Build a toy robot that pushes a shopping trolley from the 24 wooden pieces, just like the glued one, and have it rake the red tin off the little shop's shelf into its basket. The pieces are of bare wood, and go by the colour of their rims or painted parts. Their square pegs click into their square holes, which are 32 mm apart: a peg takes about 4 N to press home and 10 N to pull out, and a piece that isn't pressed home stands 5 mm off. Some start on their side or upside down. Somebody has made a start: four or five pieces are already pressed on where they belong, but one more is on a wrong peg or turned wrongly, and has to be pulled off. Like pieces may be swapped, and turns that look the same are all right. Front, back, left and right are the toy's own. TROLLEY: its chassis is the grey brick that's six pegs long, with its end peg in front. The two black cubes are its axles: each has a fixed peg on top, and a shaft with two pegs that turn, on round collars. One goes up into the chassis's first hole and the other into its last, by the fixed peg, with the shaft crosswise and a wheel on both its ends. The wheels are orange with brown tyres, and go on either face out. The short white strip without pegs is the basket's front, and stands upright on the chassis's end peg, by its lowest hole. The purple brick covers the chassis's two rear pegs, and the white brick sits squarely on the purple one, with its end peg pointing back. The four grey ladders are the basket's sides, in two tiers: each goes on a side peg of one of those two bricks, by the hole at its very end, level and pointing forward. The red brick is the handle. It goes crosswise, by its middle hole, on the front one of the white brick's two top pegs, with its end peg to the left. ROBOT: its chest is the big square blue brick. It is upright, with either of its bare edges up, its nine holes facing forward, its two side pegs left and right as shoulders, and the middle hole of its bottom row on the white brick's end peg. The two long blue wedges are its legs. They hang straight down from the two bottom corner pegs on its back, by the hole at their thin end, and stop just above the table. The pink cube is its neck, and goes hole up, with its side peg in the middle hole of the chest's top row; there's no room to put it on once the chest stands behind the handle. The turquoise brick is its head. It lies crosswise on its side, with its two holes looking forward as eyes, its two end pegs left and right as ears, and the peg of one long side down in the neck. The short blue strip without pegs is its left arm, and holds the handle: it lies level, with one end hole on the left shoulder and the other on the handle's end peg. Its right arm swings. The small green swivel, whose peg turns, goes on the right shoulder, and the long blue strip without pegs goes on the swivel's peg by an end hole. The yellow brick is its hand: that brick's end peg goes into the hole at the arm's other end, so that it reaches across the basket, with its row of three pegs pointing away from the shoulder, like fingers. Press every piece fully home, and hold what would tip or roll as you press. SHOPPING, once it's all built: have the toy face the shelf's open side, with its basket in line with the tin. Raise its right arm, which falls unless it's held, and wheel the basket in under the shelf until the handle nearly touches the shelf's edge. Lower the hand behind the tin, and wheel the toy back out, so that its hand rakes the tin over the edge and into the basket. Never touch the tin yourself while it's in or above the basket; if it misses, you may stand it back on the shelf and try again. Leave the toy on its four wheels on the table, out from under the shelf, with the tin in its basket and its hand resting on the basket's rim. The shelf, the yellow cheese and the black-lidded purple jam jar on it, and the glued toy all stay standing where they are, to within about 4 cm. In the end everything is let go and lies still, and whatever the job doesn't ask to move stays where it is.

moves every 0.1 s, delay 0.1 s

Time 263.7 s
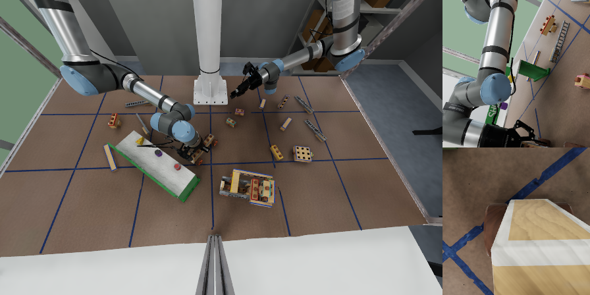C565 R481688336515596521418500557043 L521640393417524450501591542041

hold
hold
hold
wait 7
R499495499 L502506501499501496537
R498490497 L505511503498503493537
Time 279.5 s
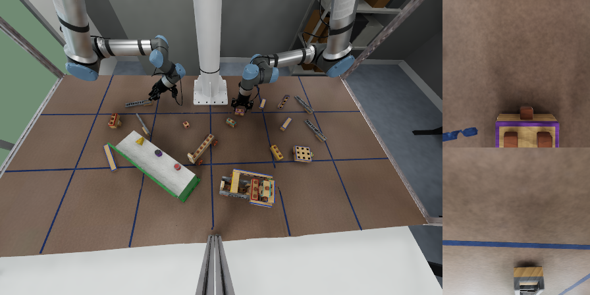C565 R381689434420559485518499402043 L544693409499600500599500485078

R496513499 L501510503
R495511498 L501510502
R494509498 L500509502
R493508498 L500508501
R493507498 L500508501
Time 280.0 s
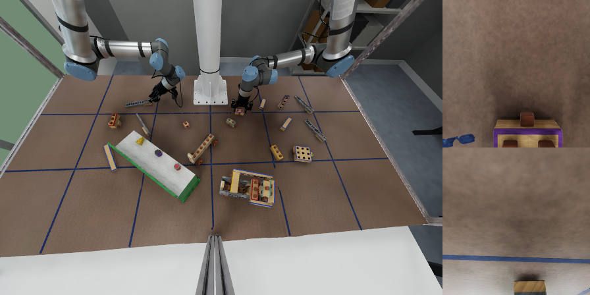C565 R380692433421559485518499402043 L544696410500600500599500485078

R493506498 L500507501
R493505498 L500507500
R494505498 L500506500
R494504498 L499505500
R495504499 L499505500
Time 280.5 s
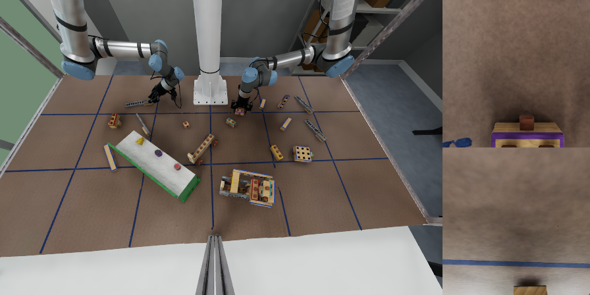C565 R378694433421559485518500402043 L544698410500600500599500485078

R496503499 L499504501
R496503499 L499504501
R496503499 L500504501
R496503499 L500504500
R496503499 L500504500
